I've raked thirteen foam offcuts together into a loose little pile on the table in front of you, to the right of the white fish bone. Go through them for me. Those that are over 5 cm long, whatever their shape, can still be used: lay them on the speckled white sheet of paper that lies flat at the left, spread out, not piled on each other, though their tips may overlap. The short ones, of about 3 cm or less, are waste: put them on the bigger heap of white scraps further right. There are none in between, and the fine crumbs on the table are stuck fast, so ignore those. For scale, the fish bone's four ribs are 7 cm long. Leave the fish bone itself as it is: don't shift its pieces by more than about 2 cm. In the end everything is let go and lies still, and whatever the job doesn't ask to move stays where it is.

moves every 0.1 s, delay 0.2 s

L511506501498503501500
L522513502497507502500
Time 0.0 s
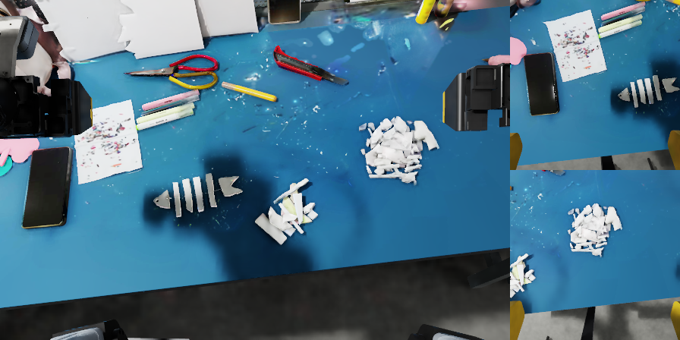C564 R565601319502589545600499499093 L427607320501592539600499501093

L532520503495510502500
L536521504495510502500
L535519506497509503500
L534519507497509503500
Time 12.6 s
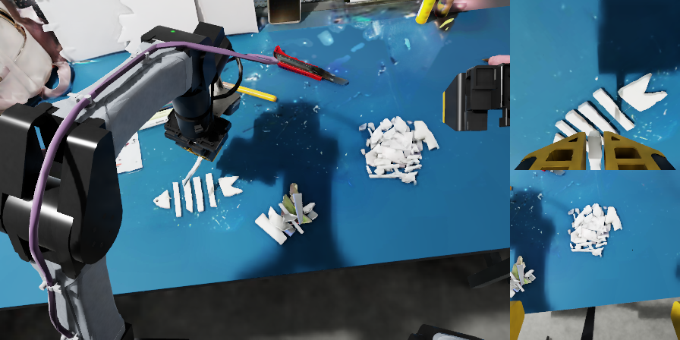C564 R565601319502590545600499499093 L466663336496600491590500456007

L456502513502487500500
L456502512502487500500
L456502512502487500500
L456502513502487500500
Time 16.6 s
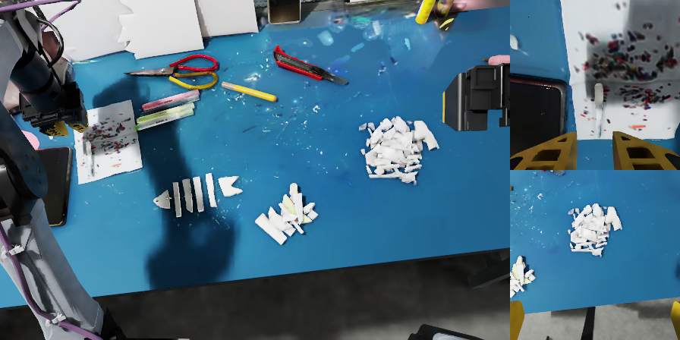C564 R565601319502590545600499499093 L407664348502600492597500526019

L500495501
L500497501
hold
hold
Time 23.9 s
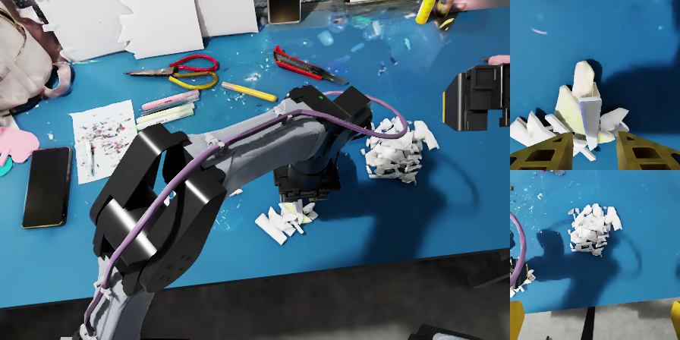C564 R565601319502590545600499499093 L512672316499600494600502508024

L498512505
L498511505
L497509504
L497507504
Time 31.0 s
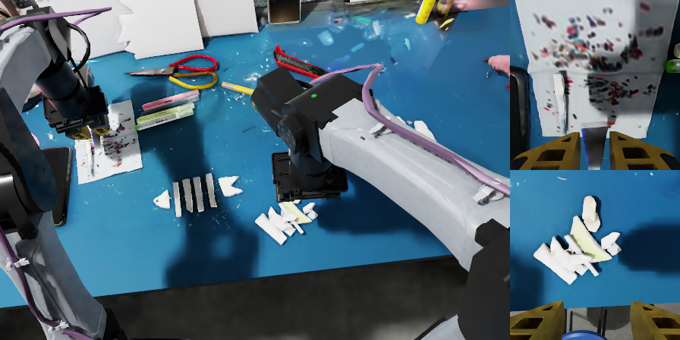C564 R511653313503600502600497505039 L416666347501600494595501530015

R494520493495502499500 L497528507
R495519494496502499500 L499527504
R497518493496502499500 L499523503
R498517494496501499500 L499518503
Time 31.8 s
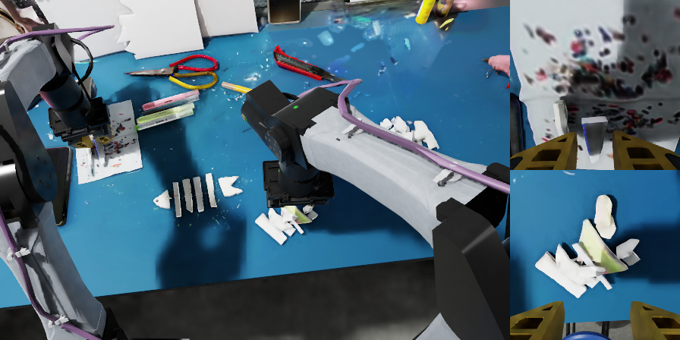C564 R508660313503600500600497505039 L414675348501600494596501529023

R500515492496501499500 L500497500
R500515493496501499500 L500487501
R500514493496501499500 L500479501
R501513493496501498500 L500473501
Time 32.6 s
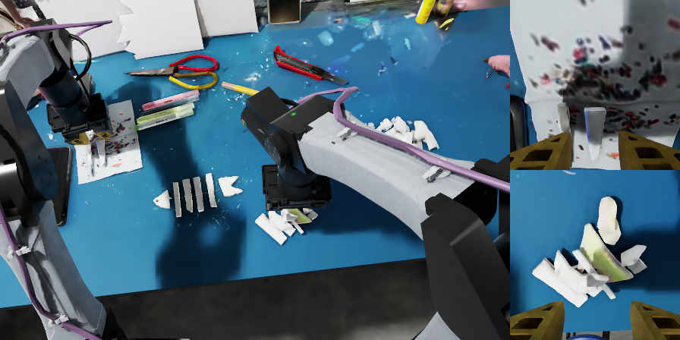C564 R508664313502600500600498505039 L414673349501600494596501529027

R502509492496502498500 L501473497
R502509492496501498500 L501473498
R503509492496501498500 L501472497
R502507493496501498500 L500471498
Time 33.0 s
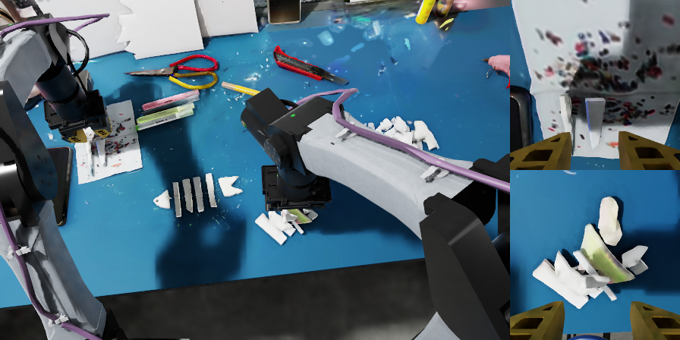C564 R507664313502600500600498505039 L414670349501600493596501529027

R501504496 L501473498
R500501497 L500476498
R501499498 L501479497
R501499498 L501479498
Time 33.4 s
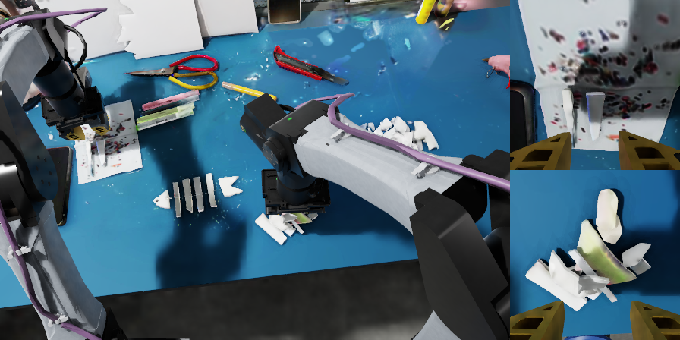C564 R508666312503600498600497504039 L414668349501600492596501529027

L501479499
L500479499
L500480500
L500484500
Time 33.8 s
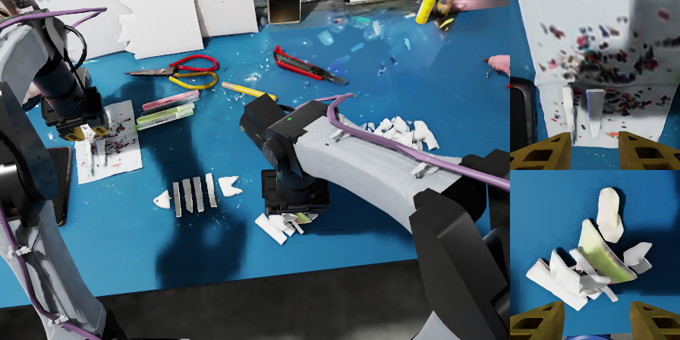C564 R507667312503600497600497503039 L414667348502600491596501529027

L501490500
L501498500
L501503500
L501504501
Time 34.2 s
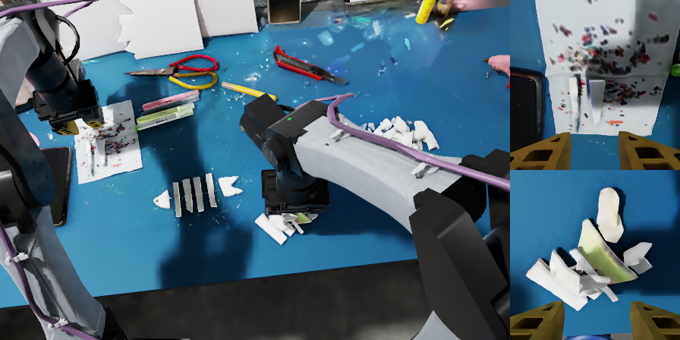C564 R507667312503600497600497503039 L413662348501600494596501529027

L501504501
L501503501
L501503501
L500503501
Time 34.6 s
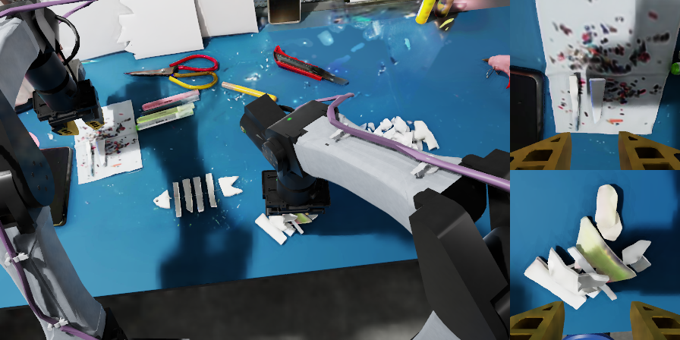C564 R508667311504600497600497503039 L413662348501600494596501529027

L500503501
L500503501
L500503501
R499505501 L500503501
R498510501 L500503501
R497514501 L500503501
R496517501501500501500 L500503501
R495518504 L500503501
R495517506503500502500 L500503501
R494515507503500502500 L500503501
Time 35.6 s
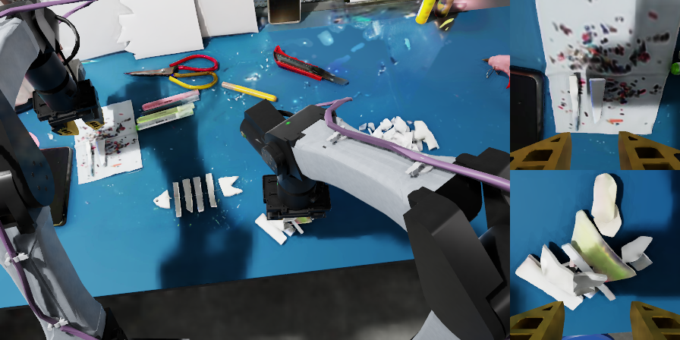C564 R508669310505600495600495504039 L413662348501600494596501529027

R494514507503500502500 L500502501
R494512507503500502500 L500502501
R495512506503500502500 L500502501
R496510506503500502500 L500502501
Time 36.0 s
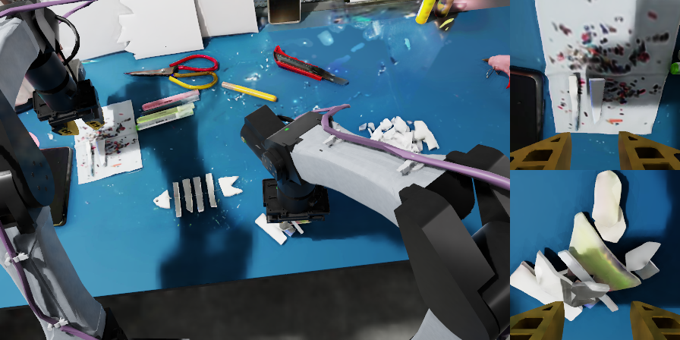C564 R508672310505600495600496504039 L414662348501600494596501529027

R496508506
R496507506
R496506506
R496506505502500501495
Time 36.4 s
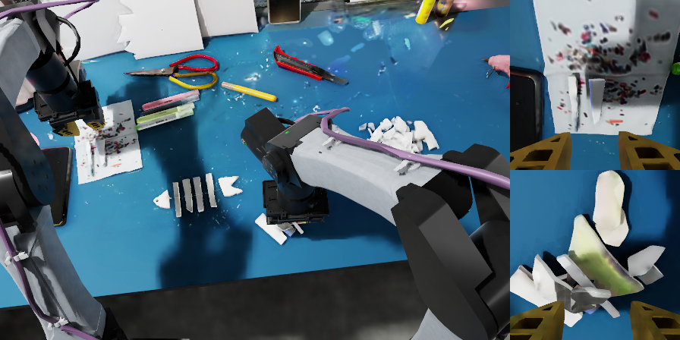C564 R508673310504600496600496504039 L414663348501600493596501529027

R496506505502500501495
R497505504501500501492
R498503503501501501492
R499501502501501500492
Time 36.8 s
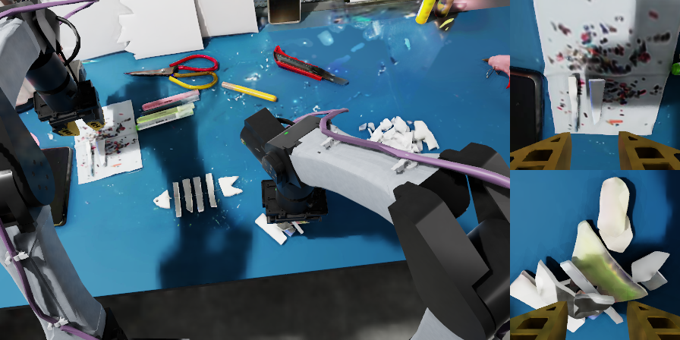C564 R507674311504600497600497504033 L414663348501600493596501529027

R499500501501500500492
R500500500500500500492
R500500500500500500492
R500500500500500500495
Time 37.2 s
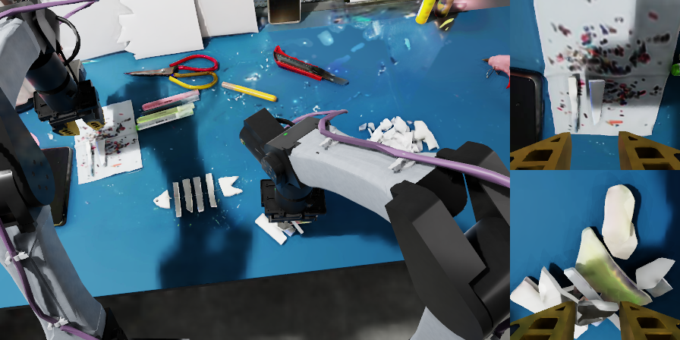C564 R507674312503600498600497504024 L414663348501600494596501529027

R501500500500500500495
R501495500500500500506
R500489499
R500479500
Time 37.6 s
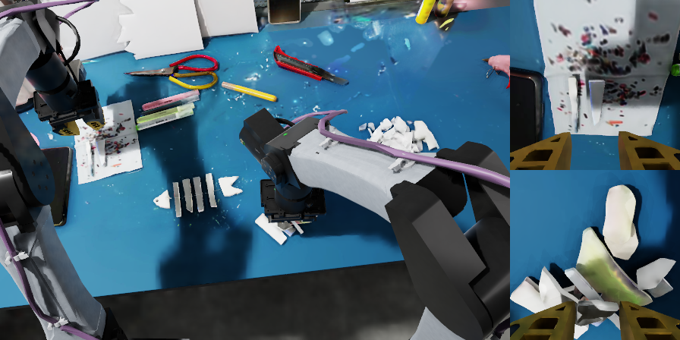C564 R507674312503600498600497504024 L414663348501600494596501529027

R501468500
R500459500
R500453500
R501460498
R502470497
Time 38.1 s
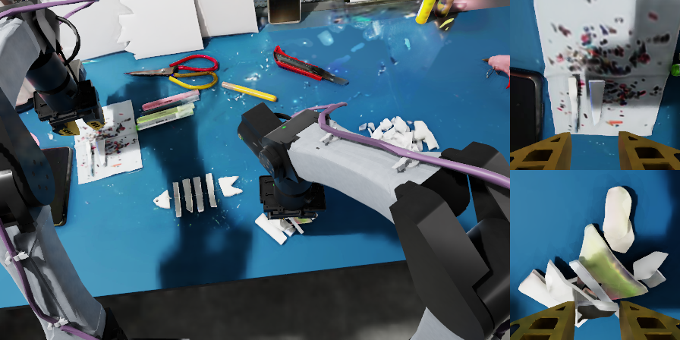C564 R506670312503600497600497504024 L414663348501600494596501529027

R503480496
R503483497
R501483498
R501483499
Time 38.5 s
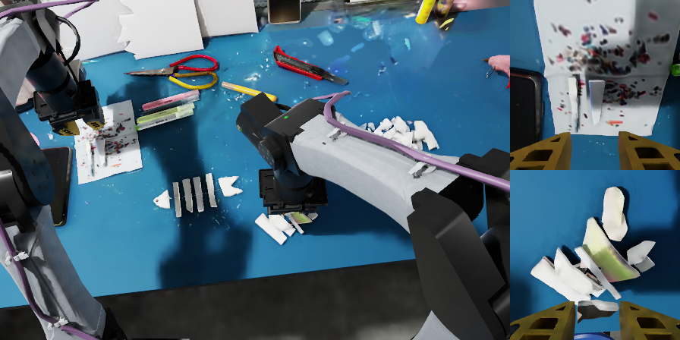C564 R507666312503600497600497504024 L414663348501600494596501529027

R500485500
R500489501
R500495500
hold
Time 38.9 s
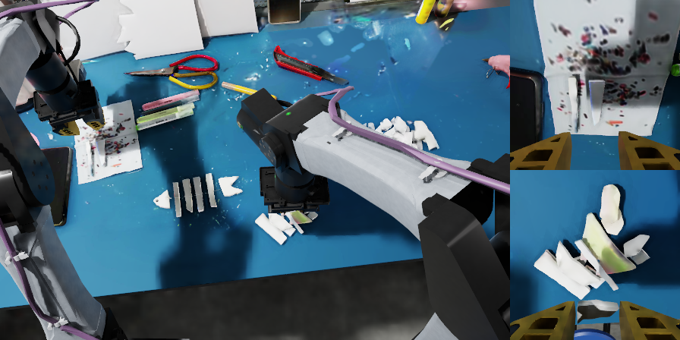C564 R507663311503600497600497504024 L414663348501600494596501529027

hold
hold
hold
R510501508 L512500494
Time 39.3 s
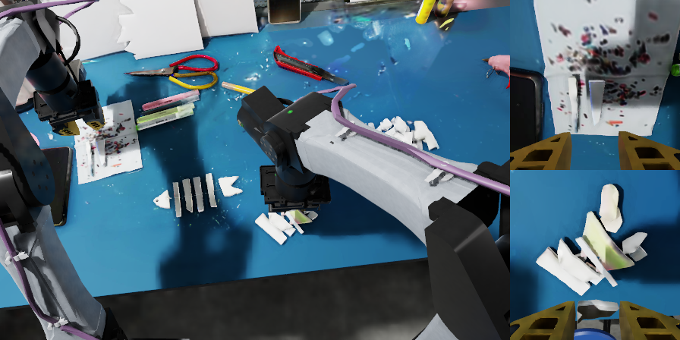C564 R507661311503600498600497504024 L414663348501600494596501529027

R520501515 L524500489500498500500
R530501521 L535500482499497500500
R535501525 L544493478500496500500
R535501525500497500500 L546483481504495501500
R534501525500495500500 L544480482506493501500
R535502525499494500500 L542483482505492501495
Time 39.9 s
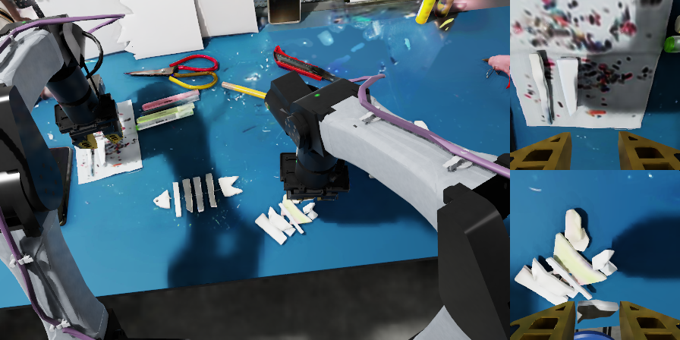C564 R516661317502600498600498499024 L423667343502599488596501529027

R536505524498494499500 L542487480504492501495
R536508523497494498500 L542490479503492500493
R536511522496494498500 L542490478503492500500
R536511521496494498500 L541489478503492500500
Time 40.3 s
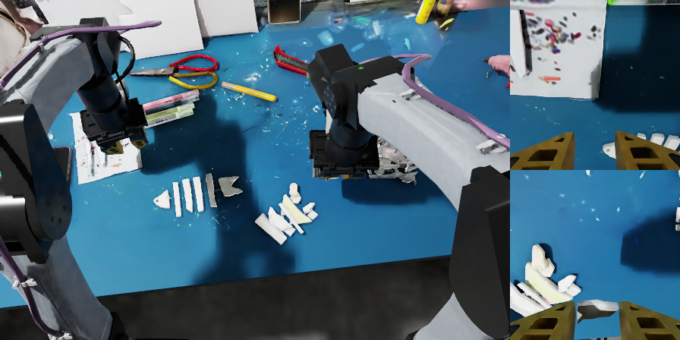C564 R527659326501600501600499499024 L436664338501600491595502532021

R537510522496494499500 L541489478503492500500
R537510522497494499500 L541490477503492500500
R537511522496494499500 L541490477503491500500
R536512521496494499500 L540491476503491500500
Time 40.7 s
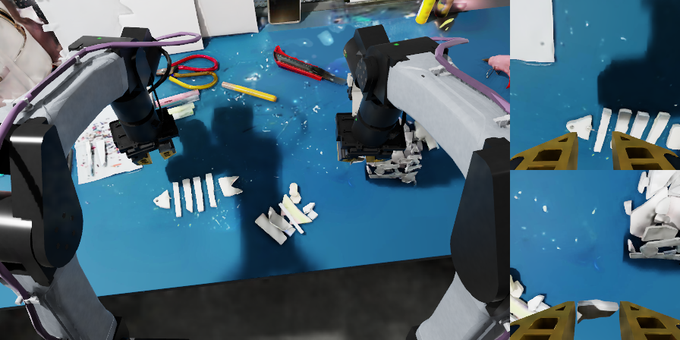C564 R538659334502600500600498499024 L450664332501600491594502535018

R536513521496494499500 L540491476503491500500
R536516520496495499500 L539491475502491500500
R537519519496495499500 L539491476502491500500
R533526517495495500500 L538491475502491500500
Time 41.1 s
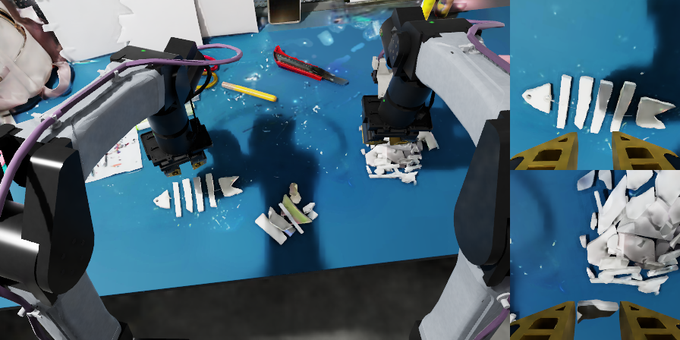C564 R548659341502600501600498499024 L462663327501600492592503538018

R529531514495495500500 L537491474502490500500
R519534508496495500500 L537491474502490500500
R512535505497495500500 L536491474502490500500
R506532505499496500500 L536491475502491499500
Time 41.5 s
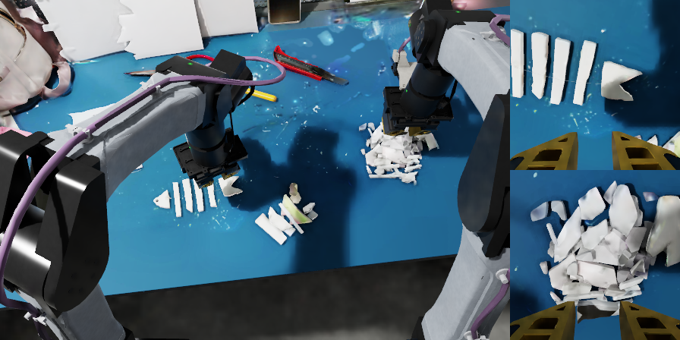C564 R559663347503600499600497500024 L477663320500600493591503542018

R505533504499497500500 L537490476502491499500
R505531502498497500500 L538490478502491499500
R505528501498498500500 L539490479502491500500
R504524500498498500514 L536494480501491500500
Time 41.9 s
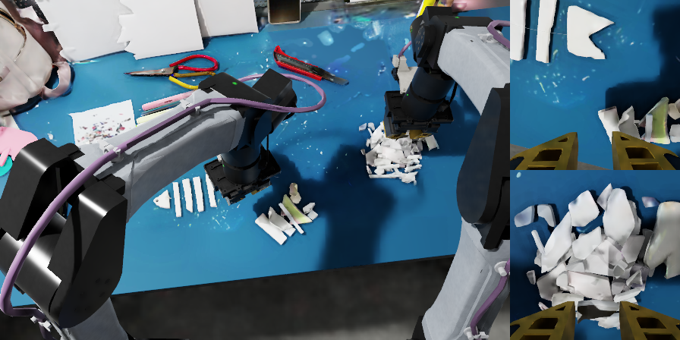C564 R560666348503600498600497502024 L490662313501600494589502546018

R504522500498498500512 L531500479499491502500
R505520500498498500507 L523504480498492503500
R505519499498498500500 L519504482498492503500
R504507499 L514504485498493503500
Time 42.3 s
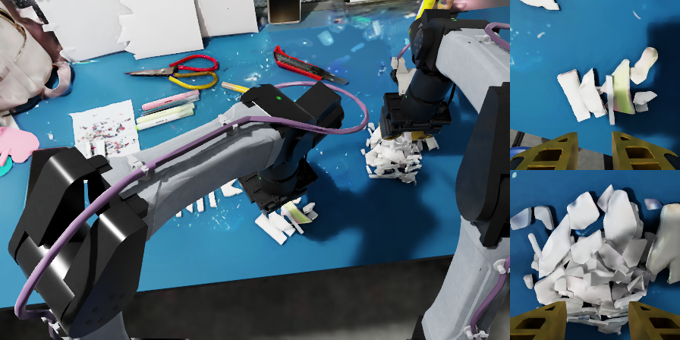C564 R560668348503600498600497502036 L504661308504600497587498550018

R503493499 L511504486498494503500
R503493500 L505503489498496503500
R503486501 L502504490498497503500
R503482499 L501503492499497503500
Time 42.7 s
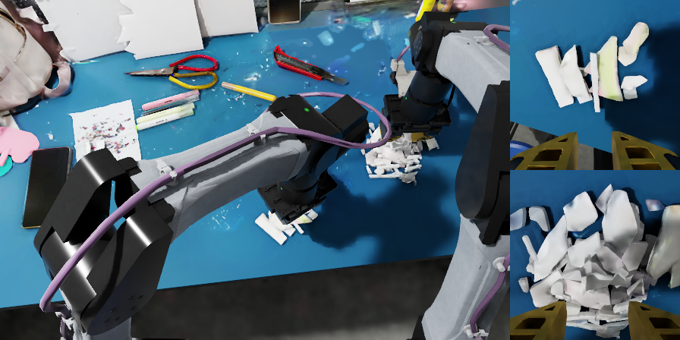C564 R561669348503600498600498503036 L510662305504600497585499553018

R503480498 L501503492499497503500
R503480497 L502503492499498502500
R503486496 L501504493
R503489496 L501506493
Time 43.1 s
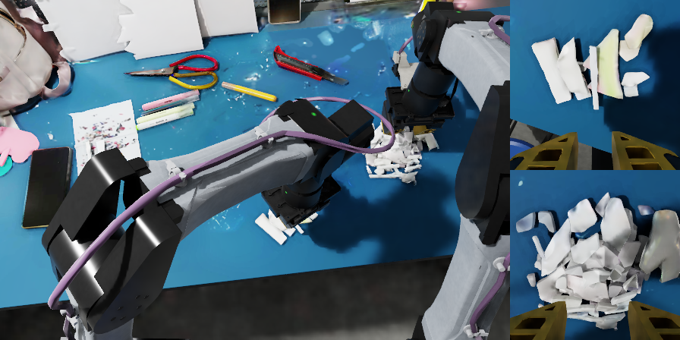C564 R561665349503600498600497503036 L511663304503600496583500555018

R503491497 L501509494
R503492498 L500511494
R503492499 L499513493
R503492500 L497514493499499503500
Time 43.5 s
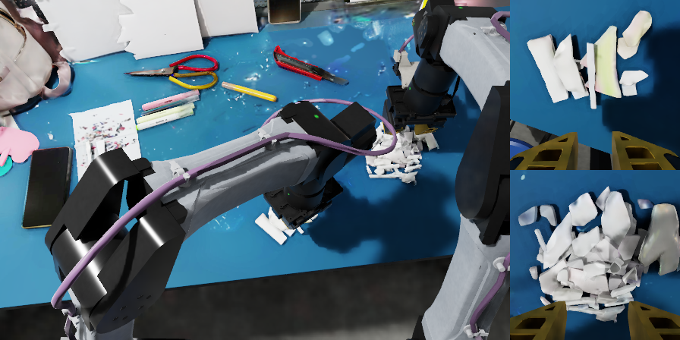C564 R561664349502600496600498503036 L512664304503600496583499555018

R503492500 L495513492499499503500
R502494500 L495511491499499503500
R501495499 L494508491499499503500
R500496500 L495506491499499503500
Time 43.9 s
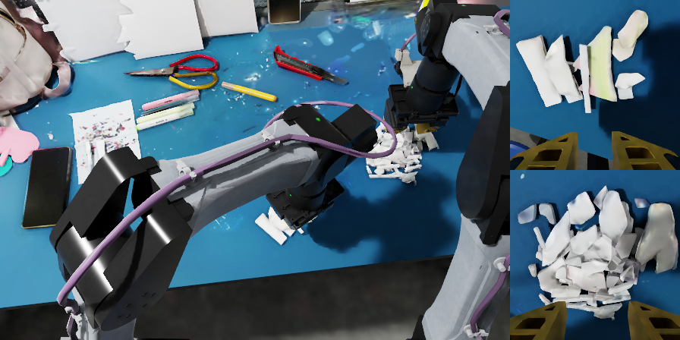C564 R561663348502600496600498503036 L513666304504600496583499556018

R500497500 L495506491499499503500
L494506491498499503500
L495505492499499503500
L497502496
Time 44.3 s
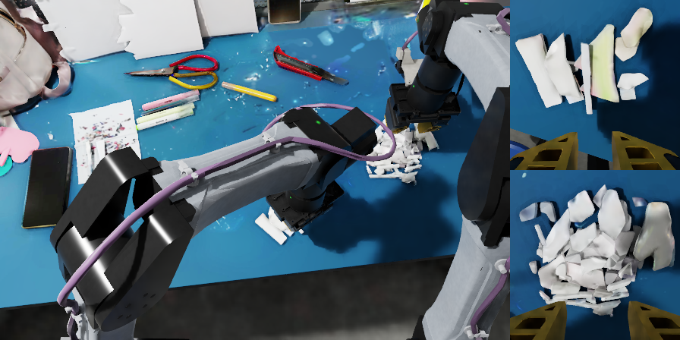C564 R562662348503600497600498504036 L513667303504600496583499556018

L498500498
hold
L498499500
L498499501
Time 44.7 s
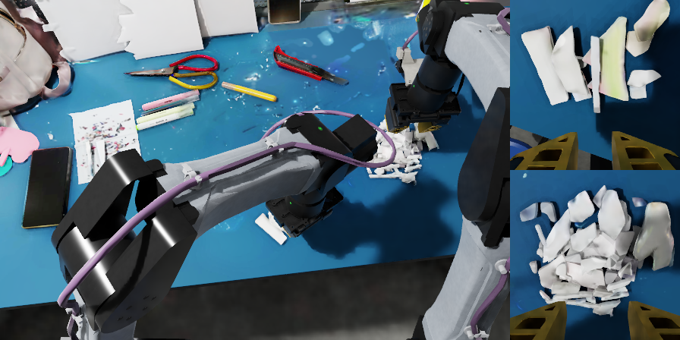C564 R562661348503600497600498504036 L512668302502600495582501557018

L498499500
L498499500
L498499500
L498499501
L498499500
L498499500
L499505500
L500510500
L502514499
L505516501
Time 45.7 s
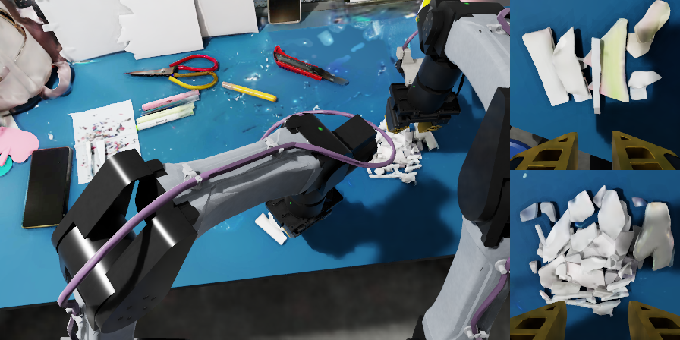C564 R562661348503600497600498504036 L512668302502600495582501557018

L507518502
L506519503
L505518503
L506516504
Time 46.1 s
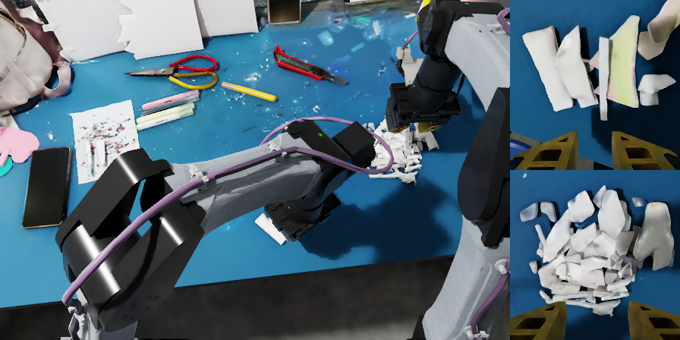C564 R562661348503600497600498504036 L511671301500600494583503556018

L507514505
L506513504
L505512504
L505511503
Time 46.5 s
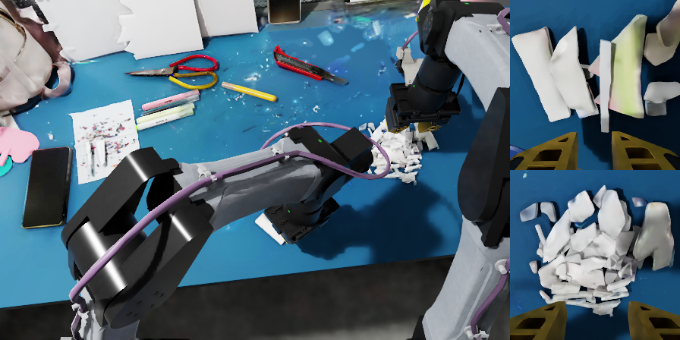C564 R562661348503600497600498504036 L511674301500600494583503556018

L505510503
L505508503
L504507503
L504507503
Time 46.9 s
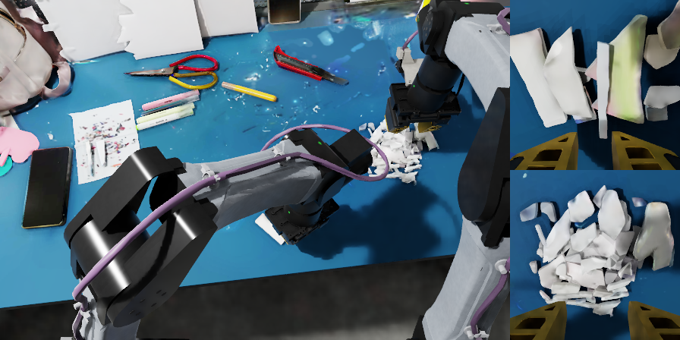C564 R562661348503600497600498504036 L512676301501600495583502556018

L504507503500500499495
L503506502500500499495
L502504501500500499493
L502501501500500499494
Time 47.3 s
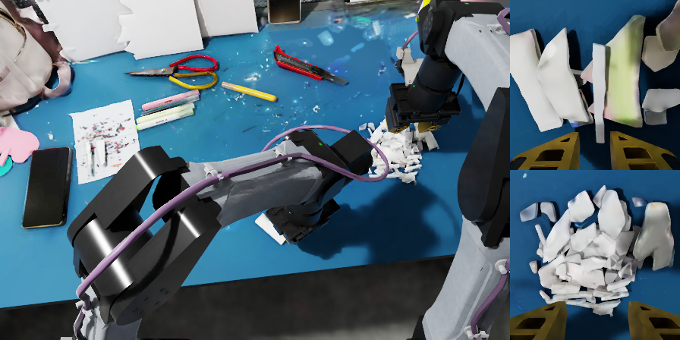C564 R562661348503600497600498504036 L512677301501600495583502556015

L501500501500500500495
L501499500500500500495
L501499500500500500495
hold
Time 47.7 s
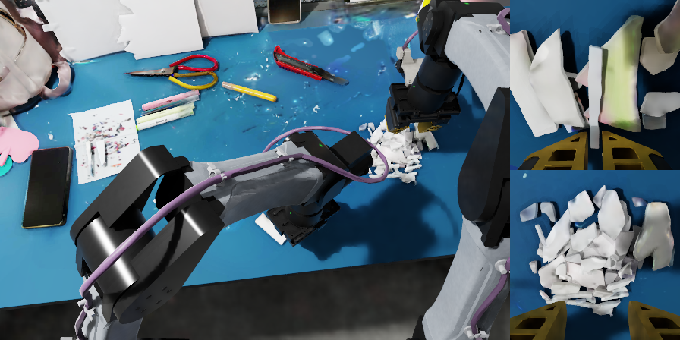C564 R562661348503600497600498504036 L512678301501600495583501556005

hold
L500499500500500500506
L501493500
L501486500
L501474500
L500463499
L498456498
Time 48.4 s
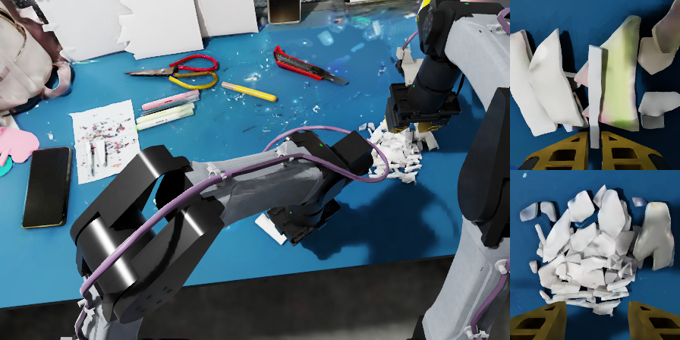C564 R562662348503600497600498504036 L513677302502600495582501557005

L496453496
L494460495
L494468495
L493476494
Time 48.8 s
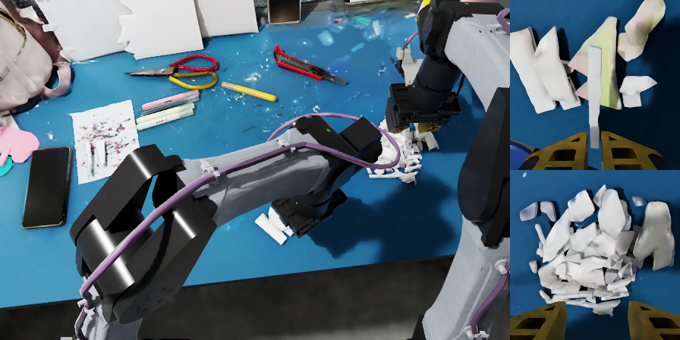C564 R562662348503600497600498504036 L514670303501600495582502557005

L495479496
L496480497
L497480497
L498482498
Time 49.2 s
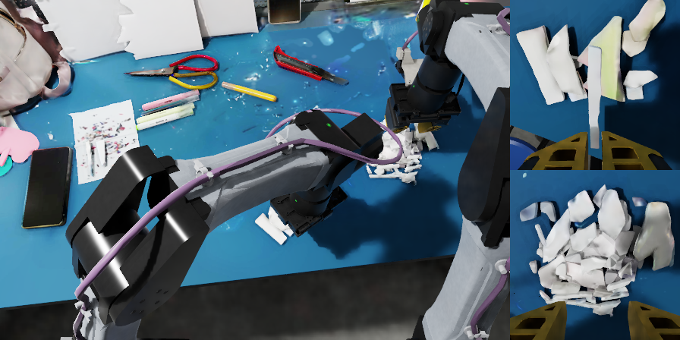C564 R562662348503600497600498504036 L513668302500600494582504557005

L500487499
L500495500
hold
L500503500
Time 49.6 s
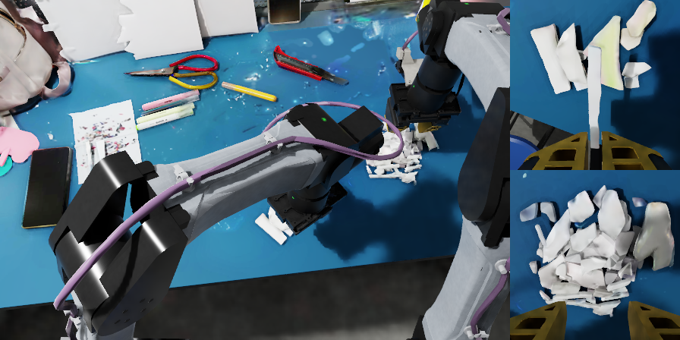C564 R562662348503600497600498504036 L513663302502600496582501557005

L500503500
L500503500
L500502500
L500502500
L500502500
L500502500
L500502500
L500502500
R494500498 L489502506499501500500
R489499495 L478502511499502500500
R482499493 L466502516499503500500
R478496493 L458501520500504499500
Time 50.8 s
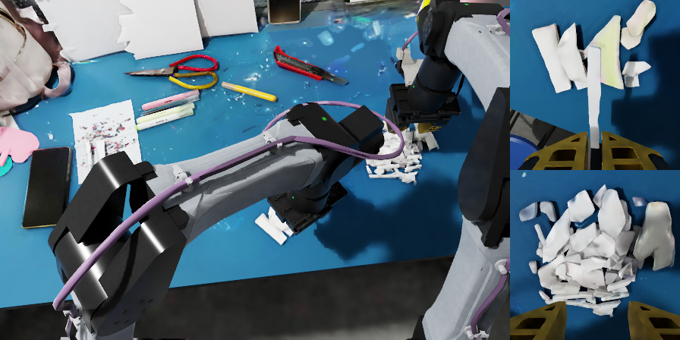C564 R562662348502600496600498504036 L512663302501600495583502556005

R474495494501502500500 L458496522501505498500
R475495494501503500500 L462495522502507497500
R476496493501504500495 L464496523503508496500
R477497492501504500495 L463498523503508497500
